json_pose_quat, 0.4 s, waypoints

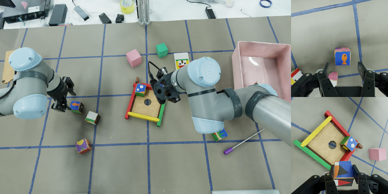R 514 -65 135, 31 32 -89, 81 40 43, 45. L 489 329 90, 0 0 -100, 99 -17 0, 65. Camera 177 -20 801, 41 3 -91, -2 -100 -4
{"right": {"position": [0.514, -0.065, 0.135], "rotation": [0.055, 0.500, 0.835, 0.223], "gripper": 0.045}, "left": {"position": [0.489, 0.329, 0.090], "rotation": [0.002, 0.765, 0.644, -0.001], "gripper": 0.065}}

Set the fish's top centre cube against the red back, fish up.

{"right": {"position": [0.535, -0.029, 0.130], "rotation": [-0.182, 0.656, 0.635, 0.365], "gripper": 0.005}, "left": {"position": [0.488, 0.329, 0.090], "rotation": [0.000, 0.765, 0.644, -0.001]}}
